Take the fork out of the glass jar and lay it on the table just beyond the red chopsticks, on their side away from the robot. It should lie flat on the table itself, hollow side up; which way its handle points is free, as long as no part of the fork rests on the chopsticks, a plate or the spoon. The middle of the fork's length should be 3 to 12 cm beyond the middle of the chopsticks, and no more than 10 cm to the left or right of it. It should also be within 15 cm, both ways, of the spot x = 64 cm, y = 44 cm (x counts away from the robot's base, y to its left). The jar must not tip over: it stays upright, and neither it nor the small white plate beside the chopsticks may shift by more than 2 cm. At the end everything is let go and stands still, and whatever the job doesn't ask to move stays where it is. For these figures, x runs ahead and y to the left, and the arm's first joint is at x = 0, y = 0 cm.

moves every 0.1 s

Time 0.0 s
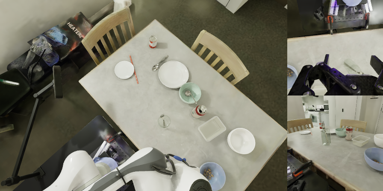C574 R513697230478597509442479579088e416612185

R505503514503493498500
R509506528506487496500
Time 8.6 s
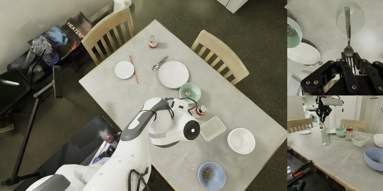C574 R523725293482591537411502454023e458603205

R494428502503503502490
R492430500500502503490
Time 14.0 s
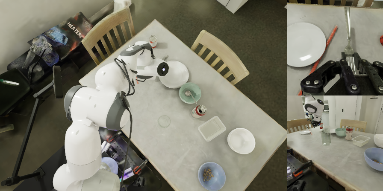C574 R495763385468578554577489562023e462637278

R503522509498510508490
R503520508498510508490
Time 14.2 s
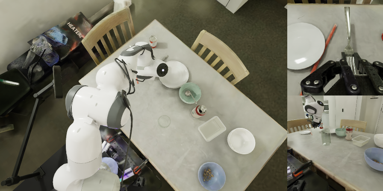C574 R495765385468578554580491559023e462638279

R503519507498509507490
R503517507498508507490
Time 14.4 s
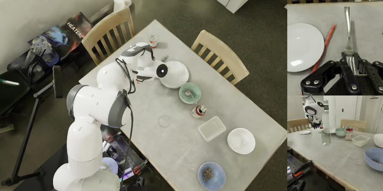C574 R495767385469578554582494556023e462640280

R502516506498507506490
R502515506499507506490
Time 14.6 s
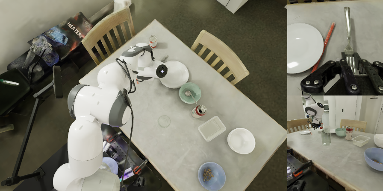C574 R495769386469578554584495554023e463641280

R502515506499507506490
R502514506499506506490
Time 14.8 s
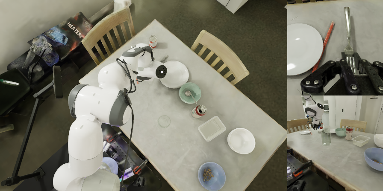C574 R495770386469578555585496553023e463642281

R502512506499505505490
R502509505499504504490
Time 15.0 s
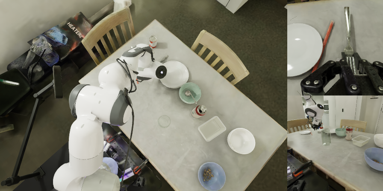C574 R495771386469578555586497552023e463642281

R502506505500503504490
R502505505500503504490
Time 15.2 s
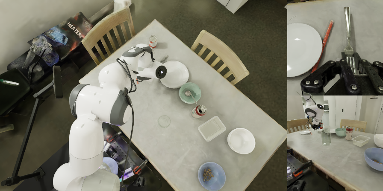C574 R495772386470578555586497551023e463643281

R502504505500502504490
R501505504500502504490
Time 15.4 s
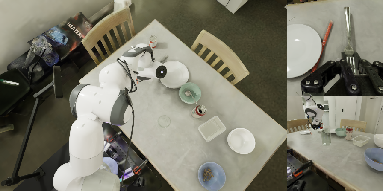C574 R496772386470578555586498550023e463643282

R501505503500502503490
R500504502
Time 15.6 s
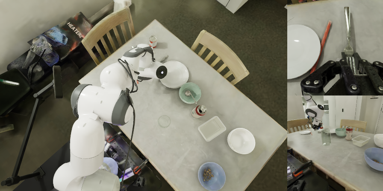C574 R496773387469577555587499549023e464644282

R499502501
R498500501
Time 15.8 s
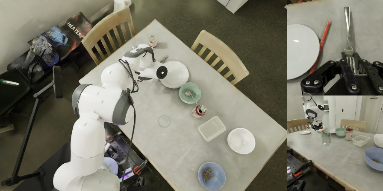C574 R496773387469577555587500549023e464644282

R498498501
R498498500
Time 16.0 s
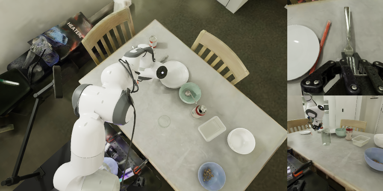C574 R496773387469577556587500549023e464645282

R499498499
R499499499
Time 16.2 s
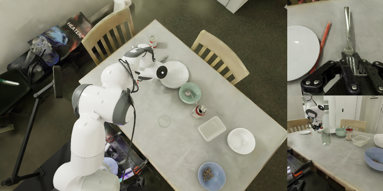C574 R496773387469577556587500549023e464645282

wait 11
R500502499
R500505499
R499505499
R500508499
R500511499
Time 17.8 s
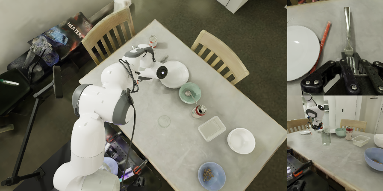C574 R496773387469577556587500549023e464645282

R500511499
R500513499
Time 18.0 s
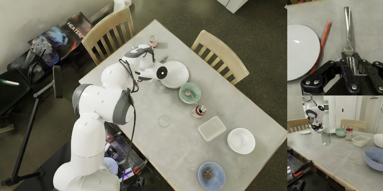C574 R496774387468577555588501548023e465645282

R500514500
R500512501
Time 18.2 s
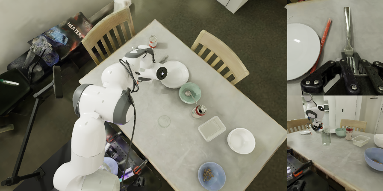C574 R496775386468577555588502548023e465645283

R501513502
R501513503
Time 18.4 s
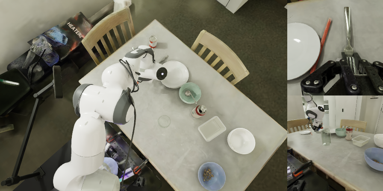C574 R496776386468577555588502548023e465646283

R501514503
R500500500500500500490
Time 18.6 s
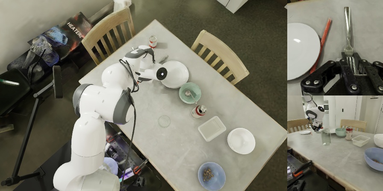C574 R496776386468577555588501548023e465646283

hold
hold
hold
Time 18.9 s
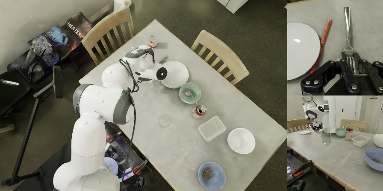C574 R496776386468577555588501548023e465646283

R500500500500500500528
R500500500500500500528
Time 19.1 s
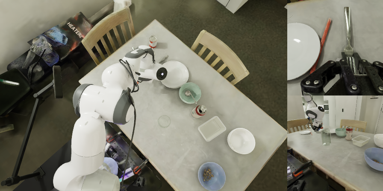C574 R496776386468577555588502548027e465646283

R500498499500500500528
R501496498500500500519
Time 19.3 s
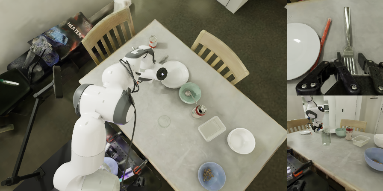C574 R496776386468577556588502548046e465646283

R502485495500500500509
R504474492
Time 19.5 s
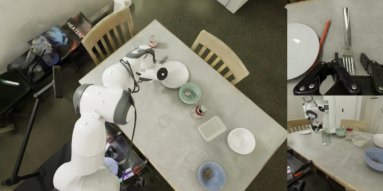C574 R497775386469577556588501547051e465645282

R506455484
R507439477
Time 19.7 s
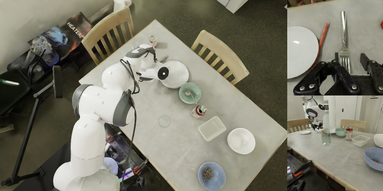C574 R498769386469576557588501547051e465642280

R508429470
R507424466
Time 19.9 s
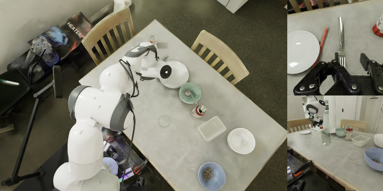C574 R501759384469576557588500547051e465635276

R502445471
R497468477
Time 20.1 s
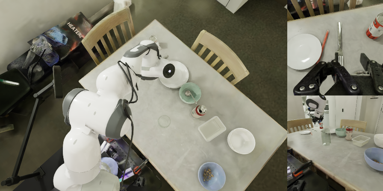C574 R502749381469576558588500547051e464629271

R494489483497499501500
R493502487497499500500
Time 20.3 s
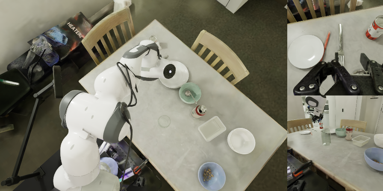C574 R502747379469576558588501547051e464627269

R495506491497499500500
R497503495
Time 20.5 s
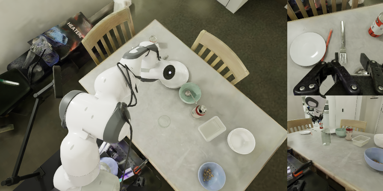C574 R501749377468576556588502547051e463627269

R498499499
R499496501
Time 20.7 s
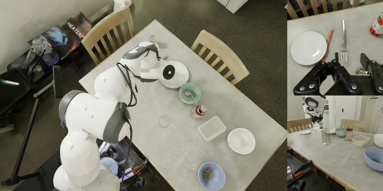C574 R501749377468577555588502548051e463626269

R500496502
R501497501
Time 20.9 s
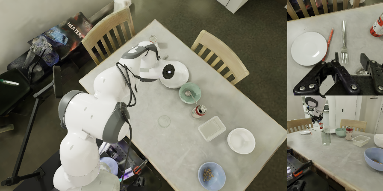C574 R500749377468577556588502548051e463626269

R502498500
hold
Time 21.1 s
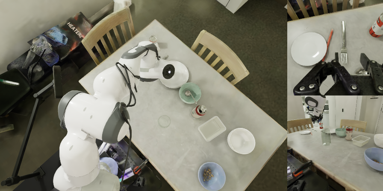C574 R501748377468577556588502548051e463626268

hold
hold
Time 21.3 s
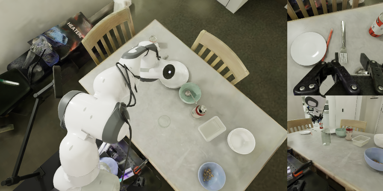C574 R501748377469577556588501548051e463626268

hold
hold
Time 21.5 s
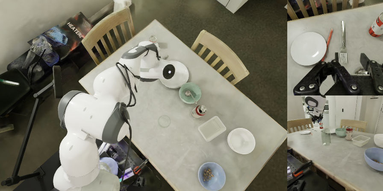C574 R501748377469577556588501548051e463626268

hold
hold
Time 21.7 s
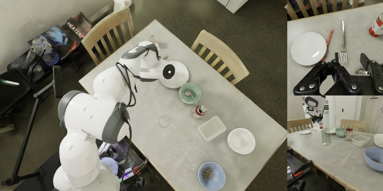C574 R501748377468577556588502548051e463626268

hold
hold
